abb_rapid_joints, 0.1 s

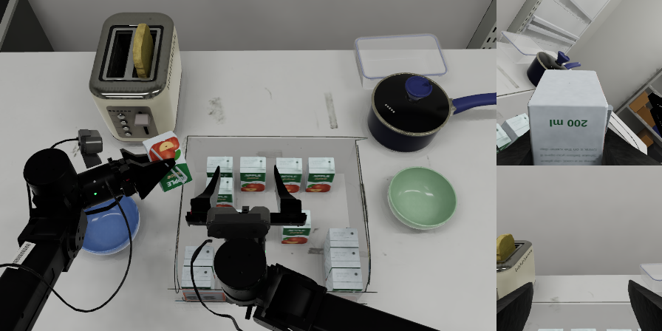R joints 66 96 74 16 64 4, 323 14 274, 100 -2 -1, -2 -100 1, 81. L joints -1 80 52 26 61 -35, 372 147 232, 44 -90 -6, -67 -37 65, 35. Camera -24 6 898, 50 1 -87, 0 -100 -1
T_ROB_R: MoveAbsJ [65.9,96.0,73.7,16.3,64.3,4.0], vmax, fine, tool0;
T_ROB_R: g_MoveTo 81.4;
T_ROB_L: MoveAbsJ [-1.4,80.5,51.7,26.0,61.2,-34.8], vmax, fine, tool0;
T_ROB_L: g_MoveTo 35.5;

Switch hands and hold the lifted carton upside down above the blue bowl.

T_ROB_R: g_MoveTo 82.0;
T_ROB_L: MoveAbsJ [-6.6,85.0,58.3,22.7,60.7,-44.6], vmax, fine, tool0;
T_ROB_L: g_MoveTo 24.4;
